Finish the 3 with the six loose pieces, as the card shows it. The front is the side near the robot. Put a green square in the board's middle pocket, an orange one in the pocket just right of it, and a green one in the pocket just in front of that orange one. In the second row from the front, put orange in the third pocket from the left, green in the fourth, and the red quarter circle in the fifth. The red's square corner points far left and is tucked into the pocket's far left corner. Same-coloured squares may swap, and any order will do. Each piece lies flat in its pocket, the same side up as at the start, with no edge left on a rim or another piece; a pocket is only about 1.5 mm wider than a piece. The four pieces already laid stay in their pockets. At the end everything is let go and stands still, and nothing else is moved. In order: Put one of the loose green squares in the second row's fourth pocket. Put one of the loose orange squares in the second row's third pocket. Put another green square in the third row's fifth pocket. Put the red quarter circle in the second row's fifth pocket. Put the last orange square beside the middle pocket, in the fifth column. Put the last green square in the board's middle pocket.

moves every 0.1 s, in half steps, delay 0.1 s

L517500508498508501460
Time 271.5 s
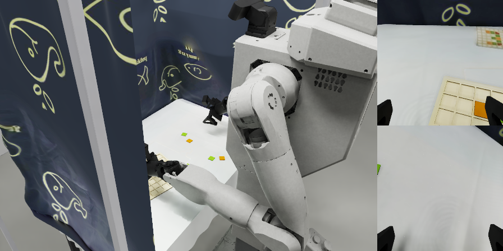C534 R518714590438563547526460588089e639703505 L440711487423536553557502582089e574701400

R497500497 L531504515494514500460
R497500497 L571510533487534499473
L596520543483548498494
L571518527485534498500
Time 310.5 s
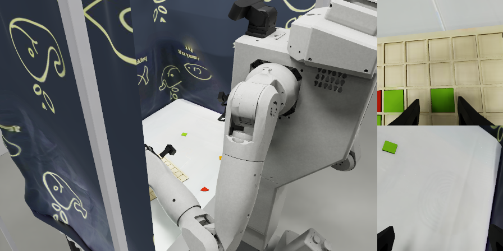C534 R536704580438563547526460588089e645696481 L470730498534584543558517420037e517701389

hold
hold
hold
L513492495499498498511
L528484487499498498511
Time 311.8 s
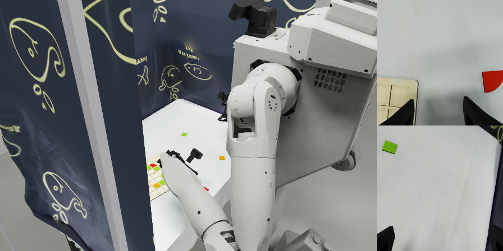C534 R536704580438563547526460588089e645696481 L500727484536582544568510427047e534690366

L581512460496492493500e566462454
L555516473498494494500e548472469
L523518486
L501514498
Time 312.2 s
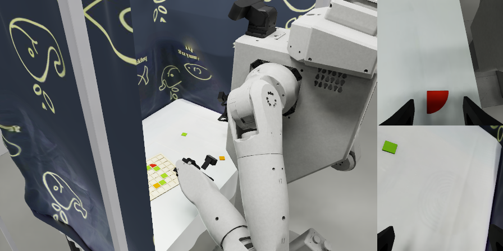C534 R536704580438563547526460588089e645696481 L514729477538582544571505430047e545684357

L496508501
L499504502
hold
hold
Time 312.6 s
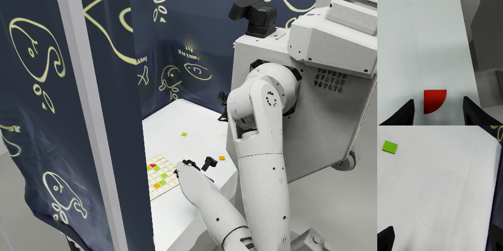C534 R536704580438563547526460588089e645696481 L514731477537582544572504431047e546684357

L500504508
L501508512
L501512512
L501516510500498500500
L500516506
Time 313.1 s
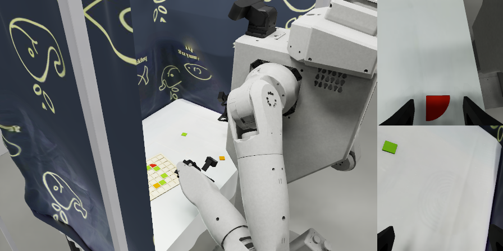C534 R536704580438563547526460588089e645696481 L514733478537582544572505431047e546685358

L499514504
L499514502
L499512502
L500510500
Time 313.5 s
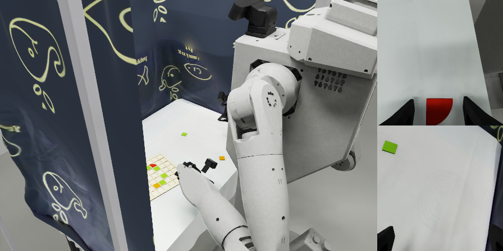C534 R536704580438563547526460588089e645696481 L514735479537582544572505431047e546685359

L500510500
L500510500500498500468
L500510500500498500468
L497508503501498502482
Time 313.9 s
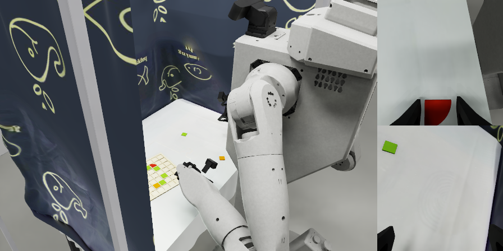C534 R536704580438563547526460588089e645696481 L514735479537581545572505431029e546685359

L499508498498500501492
L499508498498500501492
L501508498498500501492
L501506498
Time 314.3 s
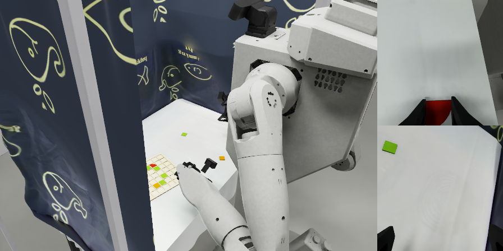C534 R536704580438563547526460588089e645696481 L514735480536581545572506431024e546686360

L501506498
L501506498
L501506498
L499506498
L499506498
L499506498
L501506498
L501506498
L501506498
L499506498
L499506498
L501506498
L501486498
L501464498
L492460502502492499490
L484460510506486498490
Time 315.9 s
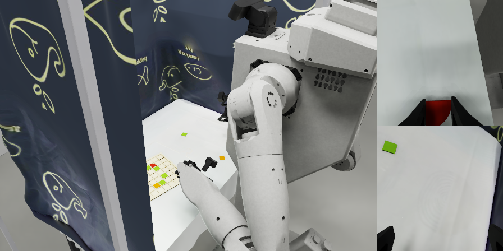C534 R536704580438563547526460588089e645696481 L514733480536582545573506432024e547686360

L467474517508468498490
L455480526514452496490
L456484528515448494490
L460488527514448492490
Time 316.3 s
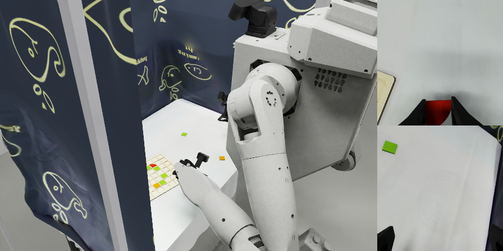C534 R536704580438563547526460588089e645696481 L505729482523579557587509452024e555687363

L456488528516448492490
L449490528517446494490
L451492527515446494490
L451492527514446492490
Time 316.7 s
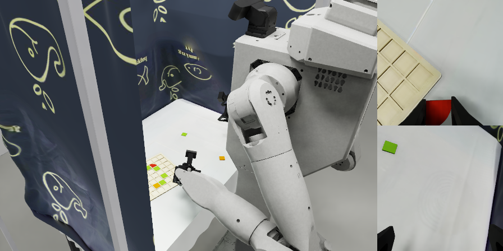C534 R536704580438563547526460588089e645696481 L494727487502572569599509488024e572690374

L447492528516446492490
L441492528517442494490e579512612
L439494528517440494490e572508616
L438492531519438495490e564506618
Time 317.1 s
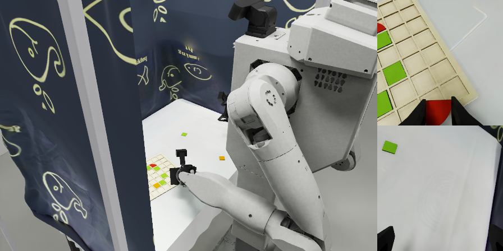C534 R536704580438563547526460588089e645696481 L485728491480567572597505522024e585692391

L441492528517444495490e547504601
L451494525515452494490e533504586
L470496520509472496490
L485498512508484498490
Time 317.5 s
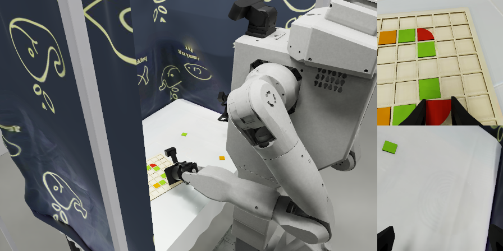C534 R536704580438563547526460588089e645696481 L475728496457561567584499555024e594693407

L490504501504492499490e484504477
L494508500e471506452
L498504501
L494502491
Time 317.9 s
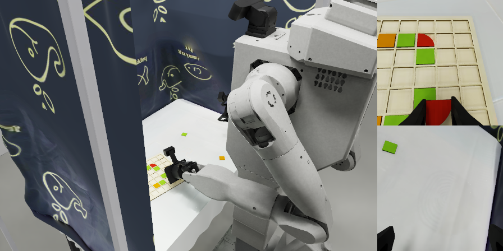C534 R536704580438563547526460588089e645696481 L474729497455560566581496558024e593694407

L497496497
L500494500
L498494501
L498496501
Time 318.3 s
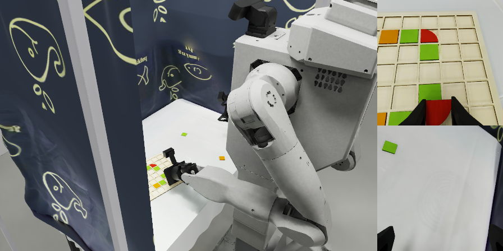C534 R536704580438563547526460588089e645696481 L473730496455560566581497558024e591694405

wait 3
L499506496501500502509
L498512494
L498516494e481502468
L498520494e475504461
L501514496
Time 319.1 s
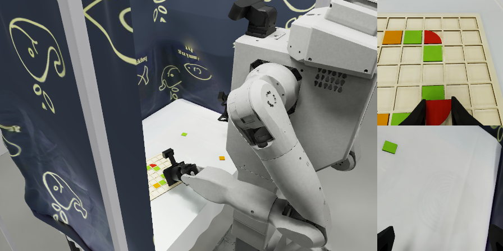C534 R536704580438563547526460588089e645696481 L472730496454559566580496560024e591694404

L499510490
L501508487
L502508491e486498471
L502506493e485500473
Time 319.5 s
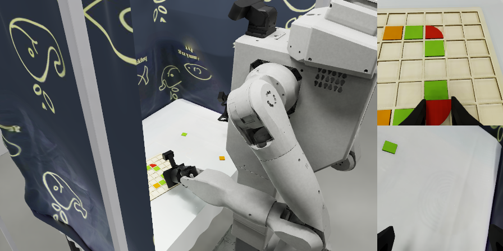C534 R536704580438563547526460588089e645696481 L472732495454559566580497559024e588694399

L501504498
L499504498
hold
hold
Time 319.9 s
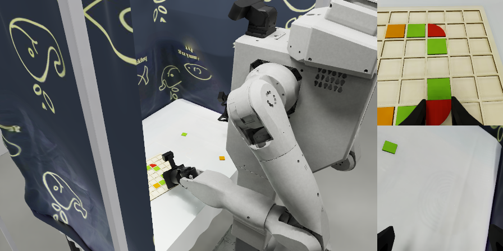C534 R536704580438563547526460588089e645696481 L472732494454559566581498559024e587694396

L504504499
L505506495
L505504495
L505504495
L503500495e492498484
L501500498e490500484
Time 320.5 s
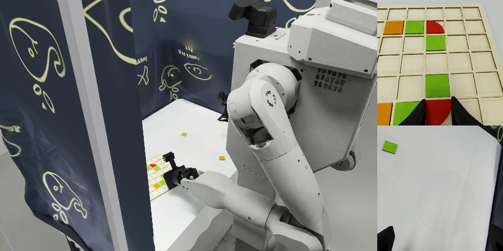C534 R536704580438563547526460588089e645696481 L473733494454559566581497559024e587694396

hold
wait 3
L497500495
L494500491
L496500491
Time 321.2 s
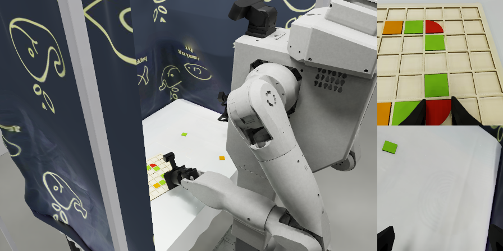C534 R536704580438563547526460588089e645696481 L473733493454559566581497559024e586693394

L499500496
hold
hold
L500500500499500498514
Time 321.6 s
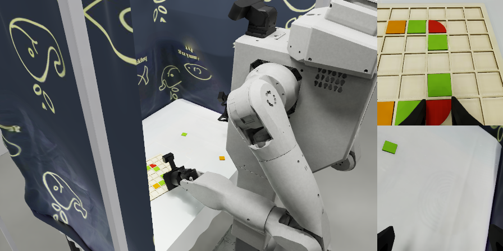C534 R536704580438563547526460588089e645696481 L472733493454559566581498559024e586693394

L500500500499500498506
hold
hold
hold
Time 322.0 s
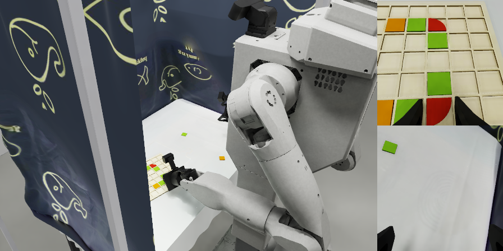C534 R536704580438563547526460588089e645696481 L472733492454560566581497559031e586693394

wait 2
L500488500500500500507
L500478500500500500507
L507476504499508502514
L517482510499516502511
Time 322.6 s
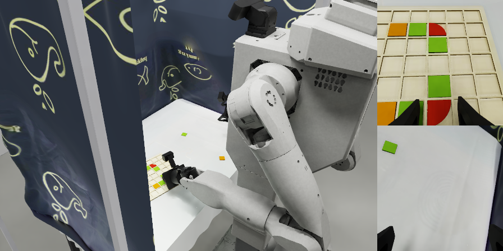C534 R536704580438563547526460588089e645696481 L472730493454560566581497559039e585693392

L539490521495536505506
L553494529492552508500
L562496533488562509500e391498409
L561494536488566511500e375500417
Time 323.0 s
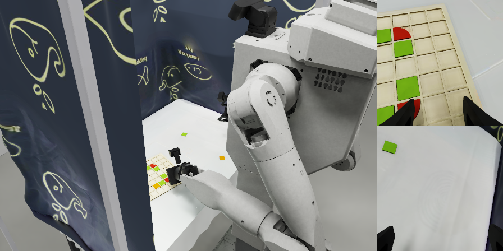C534 R536704580438563547526460588089e645696481 L481729497470562573592499539046e576693383

L564492541491570513500e362500431
L568494540489572513500e353500443
L570498539489574513500e344502458
L568498538489574513500e341504478
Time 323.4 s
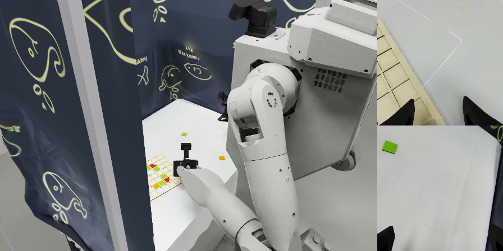C534 R536704580438563547526460588089e645696481 L493727504496564577600505501046e556693373

L563500537489572513500e346506497
L548500535491564515500e361508516
L527500526493544512500e402506520
L527500524494542510500e413508529
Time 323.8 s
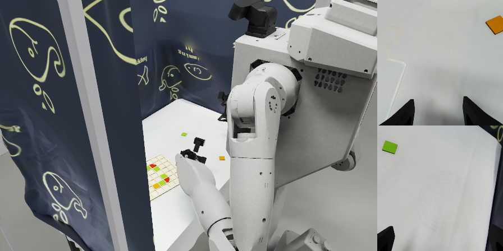C534 R536704580438563547526460588089e645696481 L506727510523569568591509460046e533694371

L515500519496528507500
L520500522496530507500
L513500517498524507500
L530502521497532505500
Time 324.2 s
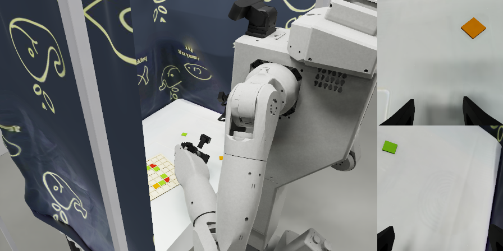C534 R536704580438563547526460588089e645696481 L513727514536572559579511439046e521696377

L513498519498524507500
L528502522495532505500
L514500521498526507500
L526500526497532505500
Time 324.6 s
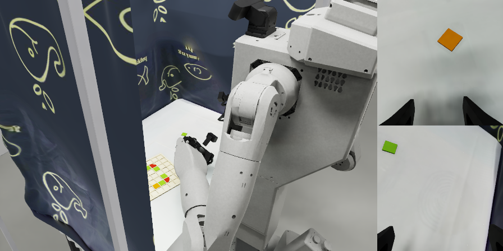C534 R536704580438563547526460588089e645696481 L519728517545575548564510424046e512697383

L514498523500524506500
L530500527497532505500
L517498525497524505500
L535500530495536505500
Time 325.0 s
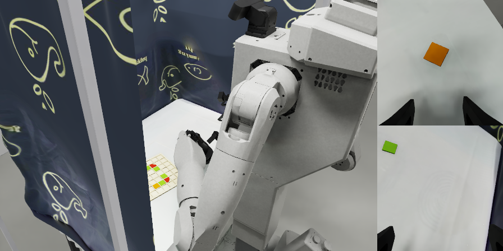C534 R536704580438563547526460588089e645696481 L525729519552578535547509412046e505698393

L540496541498548509500
L550498541496552507500
L537492546498544507500
L519498534500528506500e454492570
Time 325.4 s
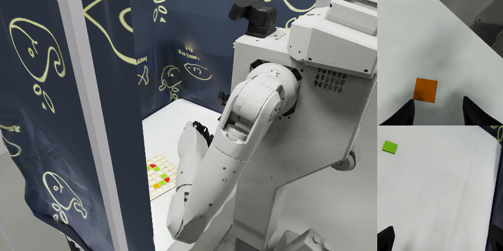C534 R536704580438563547526460588089e645696481 L535729524558580514516506402046e499700408

L510504524501516504500e455486543
L498510509501508504500
L487516505
L496514499
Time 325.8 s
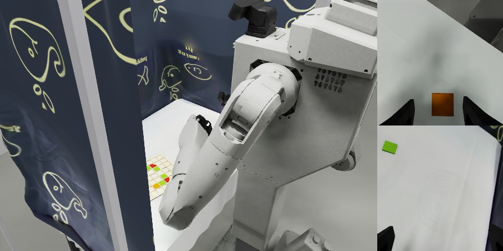C534 R536704580438563547526460588089e645696481 L537729529557582508505507400046e492699417

L501508498e485492500
L500504500e486492502
L498502499
L493498504
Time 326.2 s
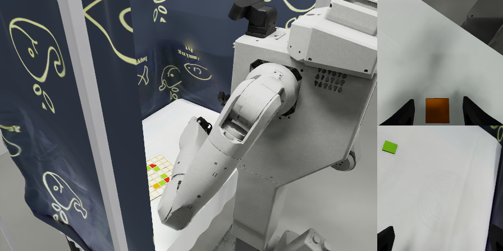C534 R536704580438563547526460588089e645696481 L538731528557582507504506400046e491698417

L497502503
hold
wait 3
L502512499500498500500
L504524499
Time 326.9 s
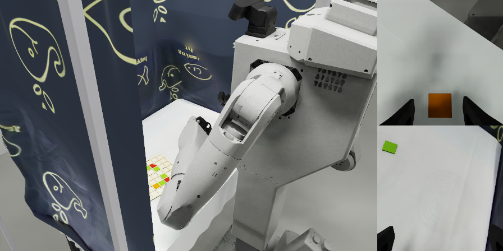C534 R536704580438563547526460588089e645696481 L537731528557582508505507400046e491698417

L504526499
L505520497e487494499
L504514499e482490501
L497510497
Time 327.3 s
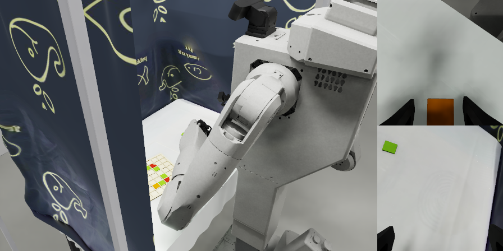C534 R536704580438563547526460588089e645696481 L539735528557582509505507400046e491698416

L494510500
L494512500
L494510500498498501469
L494510500498498501469
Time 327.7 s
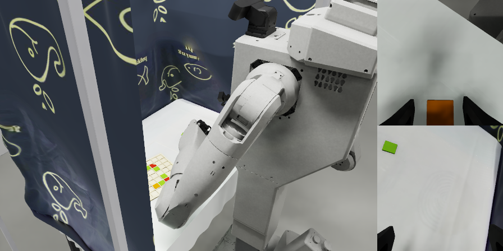C534 R536704580438563547526460588089e645696481 L538735528557581508505506400040e489697417

L493510504501498502482
L496508499501500502492
L496508499499498502492
L494508500499498502492
L496508499
L496508499
L496506499
L496506499
L496506499
L496506499
L496506499
L496506499
L496506499
L496506499
L496506499
L496506499
L496506499
L496486499
L496464499
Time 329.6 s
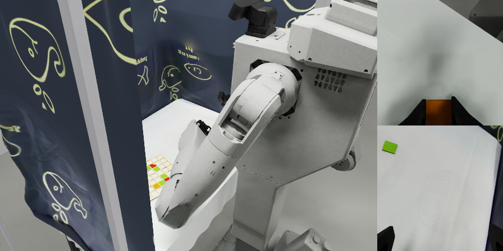C534 R536704580438563547526460588089e645696481 L538735528558581508505506400024e489697417

L489460497502492499490
L486462495505486495490
L463472485506466492490e495486435
L450482474506450490490e510486404
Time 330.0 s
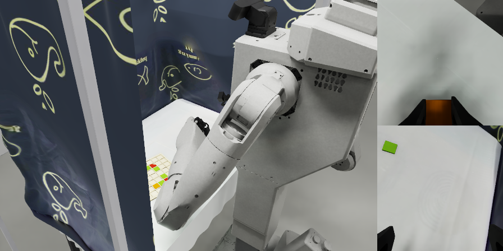C534 R536704580438563547526460588089e645696481 L533730530555582516515509402024e489696413

L442490459503446489490
L449494462505448488490
L482494472503470489490
L487494474503472489490
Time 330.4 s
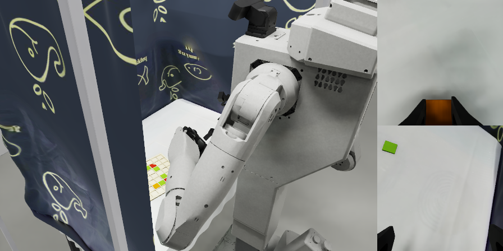C534 R536704580438563547526460588089e645696481 L519729525548578540551513415024e493694395

L491488488504478491490
L470482489506468492490
L487492483502478491490
L477490483506470492490
